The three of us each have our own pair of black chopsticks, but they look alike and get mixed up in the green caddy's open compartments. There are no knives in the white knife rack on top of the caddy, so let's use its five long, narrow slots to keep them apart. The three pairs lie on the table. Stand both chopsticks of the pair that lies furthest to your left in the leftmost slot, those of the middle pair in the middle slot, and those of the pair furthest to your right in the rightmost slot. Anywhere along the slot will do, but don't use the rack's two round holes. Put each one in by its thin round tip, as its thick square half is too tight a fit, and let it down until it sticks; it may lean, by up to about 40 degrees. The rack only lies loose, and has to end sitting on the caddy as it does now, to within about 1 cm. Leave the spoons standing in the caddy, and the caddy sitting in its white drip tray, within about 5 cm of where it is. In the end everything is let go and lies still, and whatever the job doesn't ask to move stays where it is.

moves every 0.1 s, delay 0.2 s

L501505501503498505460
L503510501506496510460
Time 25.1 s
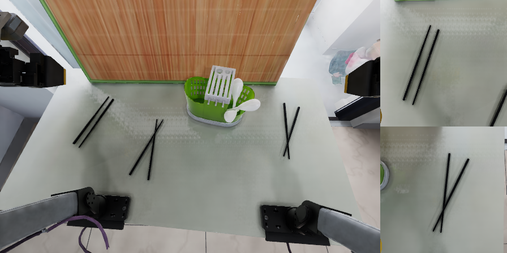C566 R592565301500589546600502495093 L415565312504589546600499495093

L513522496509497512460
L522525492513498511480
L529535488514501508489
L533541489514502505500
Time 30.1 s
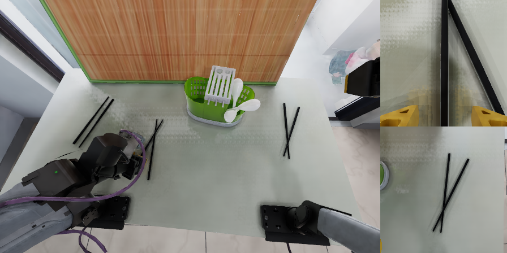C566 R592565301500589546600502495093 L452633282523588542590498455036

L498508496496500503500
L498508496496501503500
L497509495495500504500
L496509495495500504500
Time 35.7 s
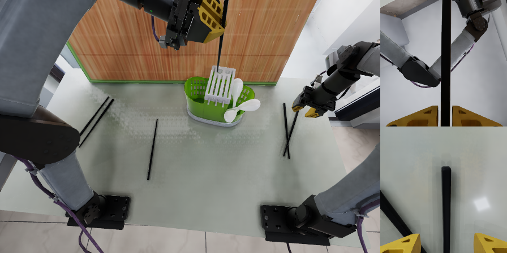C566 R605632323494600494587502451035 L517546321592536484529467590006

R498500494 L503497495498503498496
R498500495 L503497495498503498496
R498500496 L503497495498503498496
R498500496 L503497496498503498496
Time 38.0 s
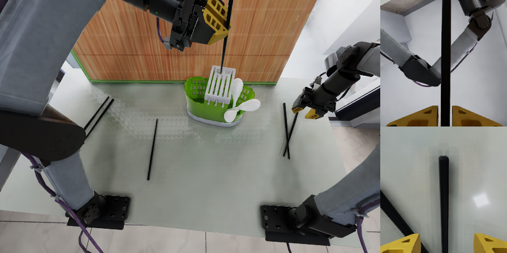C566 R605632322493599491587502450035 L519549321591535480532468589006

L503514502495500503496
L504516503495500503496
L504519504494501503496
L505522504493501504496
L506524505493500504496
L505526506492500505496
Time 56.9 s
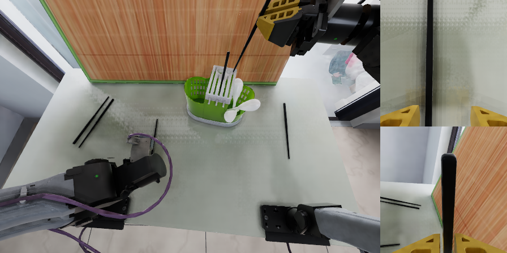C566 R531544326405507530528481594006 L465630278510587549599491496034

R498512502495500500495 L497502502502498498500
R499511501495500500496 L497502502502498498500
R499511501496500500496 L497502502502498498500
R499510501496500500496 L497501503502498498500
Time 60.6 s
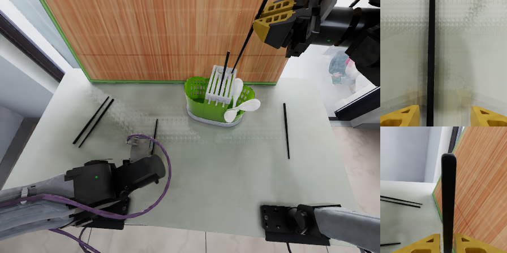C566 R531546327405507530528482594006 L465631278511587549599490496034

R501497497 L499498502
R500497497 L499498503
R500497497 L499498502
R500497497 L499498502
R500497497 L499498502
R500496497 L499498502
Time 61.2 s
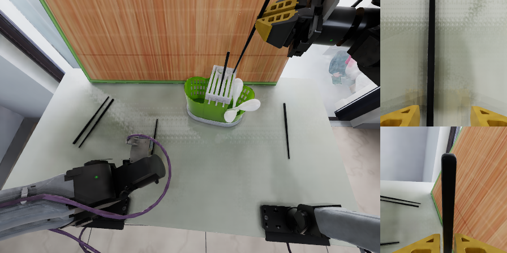C566 R532546328405507530529482594006 L465631278511587549599490496034

R500496497 L499498502
R500497498 L499499502
L499499502
L499499502
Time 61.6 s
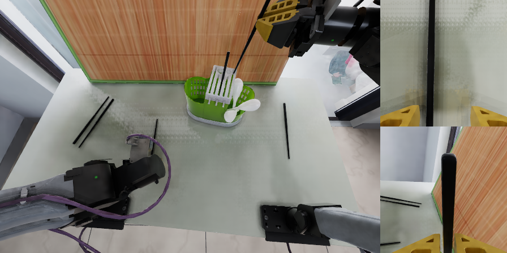C566 R532546327405507530529482594006 L465631278511586549599489496034

L499499503
L498499503
L499499502
L499499502
L499499502
L499499502
L499499502
R499503503499500500496 L499499502
R499508506497500500496 L499499502
R498511507496500500496 L499499502
R497513508496499500496 L499499502
R497513508496499500496 L499499502
R497516510495499500496 L499499502
R497518511494499500496 L499499502
R497518511494499500496 L498499502
R495519511494499500496 L499499502
R494522512493499500496 L498499503
R494522512493499499496 L498499502
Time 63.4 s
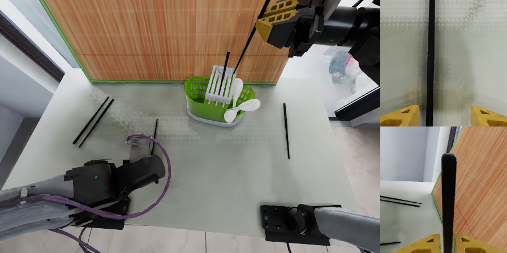C566 R532546327405507530529483594006 L465631278511586549599489496034

R494522512493499500496 L499499502
R495522511493499500496 L499499502
R495520509494499500496 L499499502
R495517507495499500496 L499499502
R495516506495499500496 L499499502
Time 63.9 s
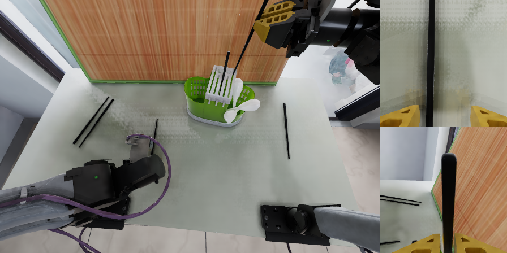C566 R532548329405508531529484594006 L465631278511586549599489496034

R495516506495499500496 L498499502
R495516506495498500496 L498499502
R495516506495498500496 L499499502
R495516506495499500496 L499499502
R495516506495499500496 L499499502
R495516506495499500496 L499499502
R495516506495498500496 L499499502
R495516506495498500496 L499499502
R496515506495499500496 L499499502
R496512504496499500496 L499499502
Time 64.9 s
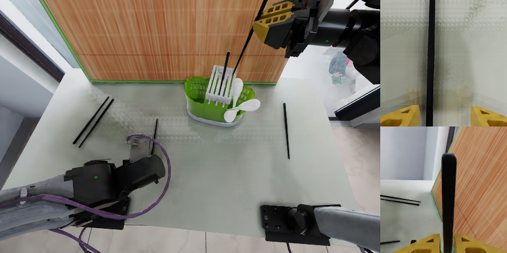C566 R531549329405509530529485595006 L465631278511586549599489497034

R496511503496499500496
R497511503496499500496
R497511504496499500496
R497510504497499500496
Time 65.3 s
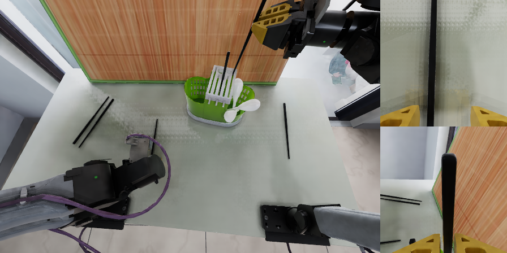C566 R531549329405509530529486595006 L464631279511586550599489497034

R497511504496499500496
R497511504496499500496
R497511504496499500496
R497511504496499500496
R497511504496499500496
R497509503497499500496
R498506501
R499502499
hold
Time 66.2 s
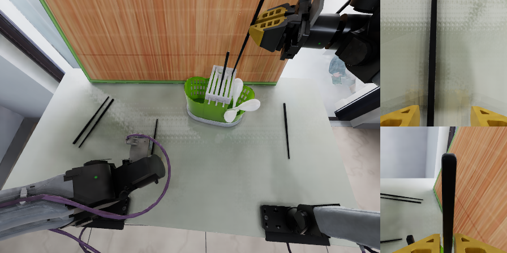C566 R530551331405510530528488595006 L464631279511586550599489497034

hold
R499503500
R499505502498500500496
R499507503
R499509504497499500496
R499510504497499500496
R498509503
R498507502498499500496
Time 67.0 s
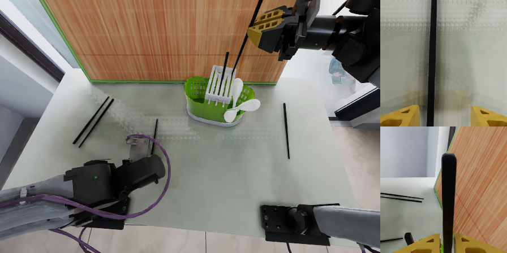C566 R530553332405510529528490595006 L464631279511586550599489497034

R498507502
R498508503498499500496
R499509503497500500496
R499509503
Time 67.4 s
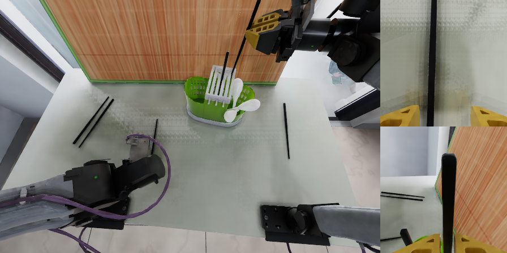C566 R530555333405511529528492596006 L464631279511586550599489497034

R499508502497500500496
R499510503
R500511503497500500496
R500511503497500500496
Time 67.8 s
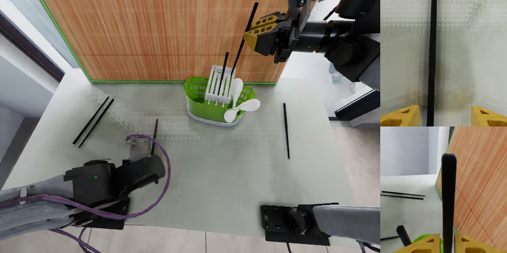C566 R530557333405512528528493596006 L464631279511586550599489497034

R500512503496500500496
R500512503496500500496
R500513502496500500496
R500513502496500500496
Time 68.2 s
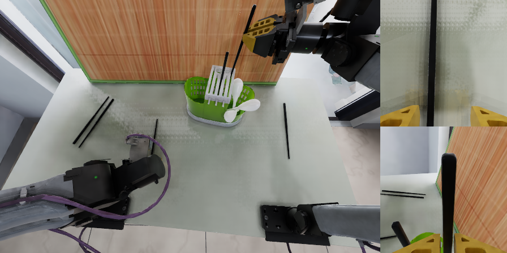C566 R529559334405512528528495596006 L464631279511586550599489497034

R501513502496500500496
R501514502496500500496 L499502499500501501500
R501514502496500500496 L499504499500501502500
R501514501496500500496 L498506499499501503500
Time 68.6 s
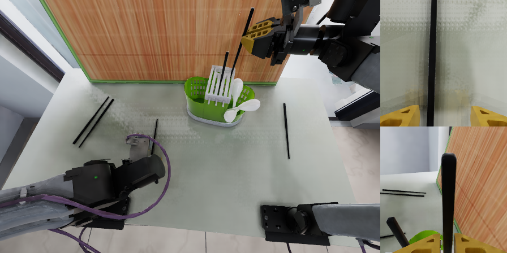C566 R529560335405513528528497596006 L464631279511586550599489497034

R501514502496500500496 L497507499499500504500
R501514502496500500496 L496509498498501505500
R500514502496500500496 L495510497498501506500
R501514501496500500496 L495510497498501506500
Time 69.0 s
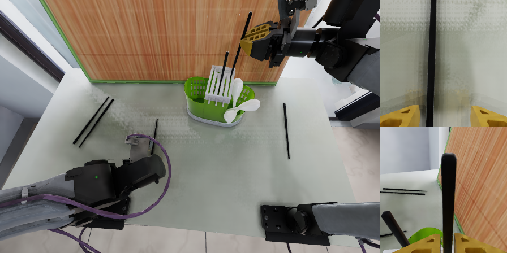C566 R529563336405514528528499596006 L464631279510586550599490497034

R501514501496500500496 L494512497498501507500
R500514501496500500496 L494512497497501507500
R500514501496500500496 L493512497497501507500
R501512501496500500496 L493512496497501507500
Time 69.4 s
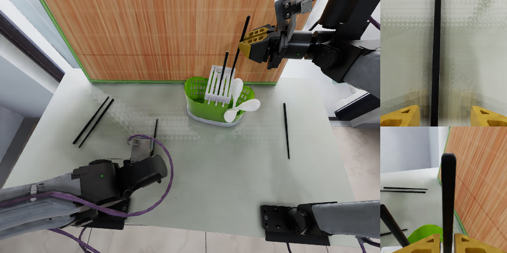C566 R529565336405514527528501596006 L463634278506587549600494497034

R501510500 L493512496497501507500
R501508500 L492513496497501508500
R500507499 L492513496497501508500
R501507499 L492513496497501508500
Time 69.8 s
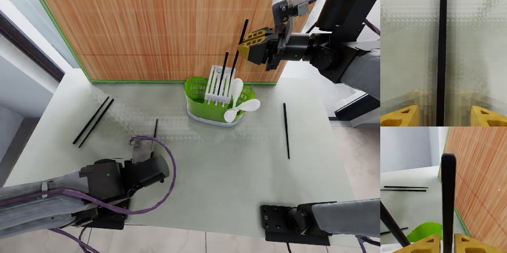C566 R529566336405515527528502596006 L462636278502588547600499497034

R501507499 L491512496497501508500
R500500500500500500496 L500500500500500500500
L500500500
hold
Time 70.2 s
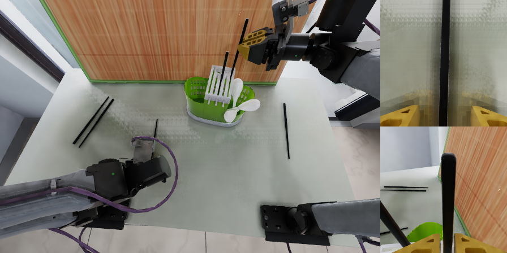C566 R529566336405515527528502596006 L462637278500588547600501498034

hold
L499501498
L499501498
R500500500500500500530 L498503498499501502466
R500500500500500500530 L497505497498501503466
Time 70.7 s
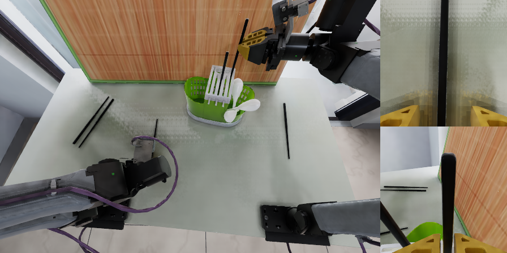C566 R529566336405515527528502596006 L462637278501588547600500498034

R500500500500500500521 L497505497498500503486
L496505498498500503500
R509500498500502500500 L496505498498500503500
R518500496499505500500 L496505498498500503500
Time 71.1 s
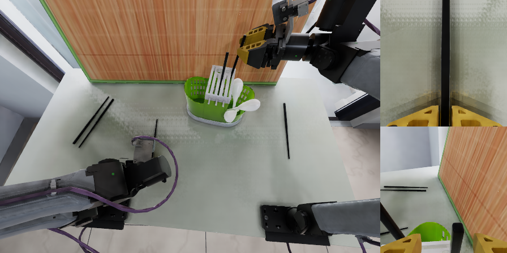C566 R529566336405515527528502596034 L462637278501588547600500498006

R534507498493513499500 L498503498499501502496
R548512499488520498500 L499501498499501501496
R552515504483525497500 L497493497499501502496
R549519508478526496500 L494484496498500504496
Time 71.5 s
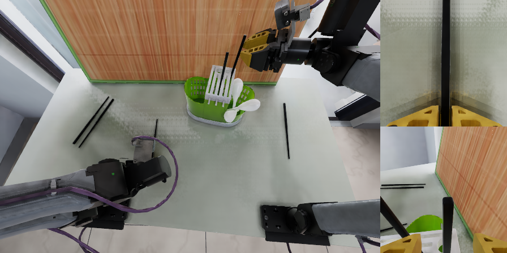C566 R536571337408518534536509593034 L462637278501588548600500498006

R543527510473526496500 L500468495495499500496
R542532509470526496500 L507454493492498496496
R543532508470526495500 L518440497489494488496
R544531509470526494500 L520433498487490484496
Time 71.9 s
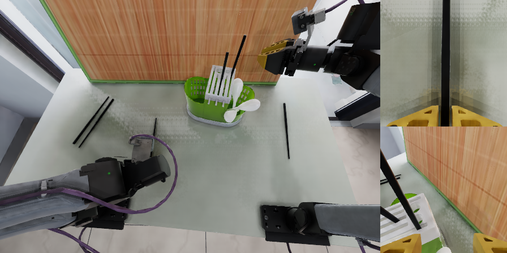C566 R550579340420533550559527576034 L464629279503588547600498497006

R544531507469526493500 L519430500484487480496
R544534503468526492500 L519429498483488478496
R543536496467525491500 L517428495481489475496
R542536491467524491500 L518426493480490473496
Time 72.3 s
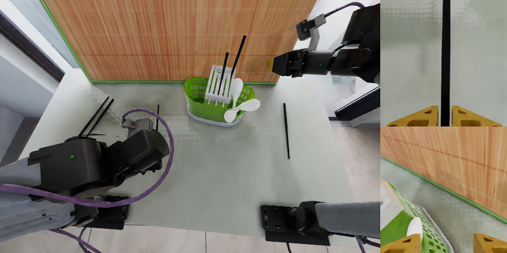C566 R562588343436554555577541549034 L473606283518589542597476509006

R540536484466522490500 L518426488477490471496
R537537479465521489500 L520426485475492470496
R535537473464519487500 L522433480470493470496
R533537468463517486500 L524440478467495471496
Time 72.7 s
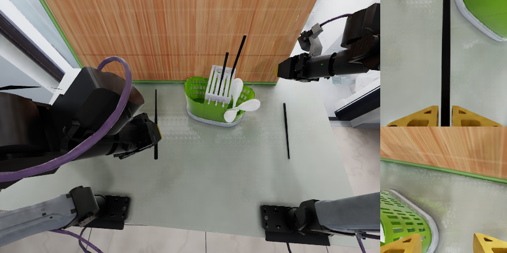C566 R572599341454576546588543518034 L478581285539585535583451525006

R534536464463515484500 L524448474463497473496
R535536461463513482500 L525451471461498474496
R537535463466510480500 L524456469459499476496
R539535465467508478500 L523459467457500478496
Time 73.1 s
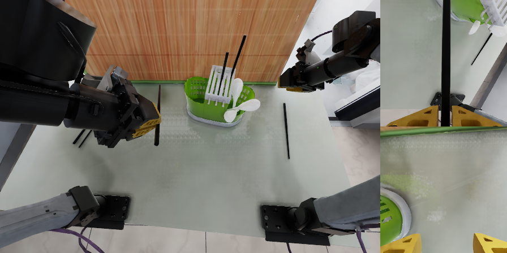C566 R581611334471593523595531493034 L485564284560578519565439546006

R538534471472506479500 L520464468455500481496
R536533475475504479500 L518466469453501484496
R529531485484503484500 L517466473452501486496
R522528496492502488500 L517465476452501487496
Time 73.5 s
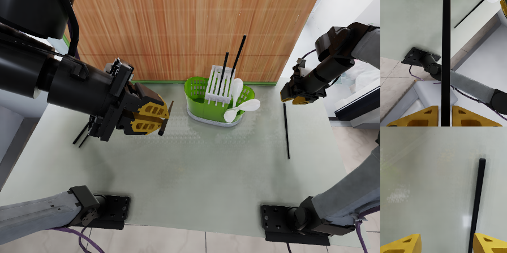C566 R590623328490599497598509483034 L491555279573569495552449568006

R512520497496500495500 L519461487452500487496
R503516497498499500500 L521457497453499486496
R501513495 L527454524468498483496
R501511494 L531453544483497480496
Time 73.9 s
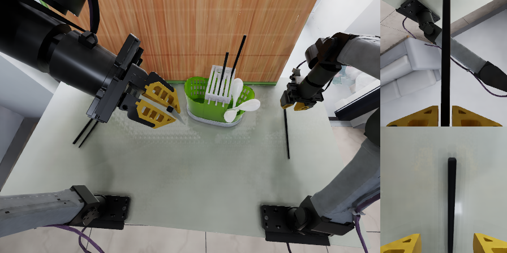C566 R594629327498600491598501482034 L497547278580555475545474585006

R501509495 L529462560500494483496
R501508495 L527473568511491487496
R501508495 L526486560512493491496
R501506495 L526498553511494494496
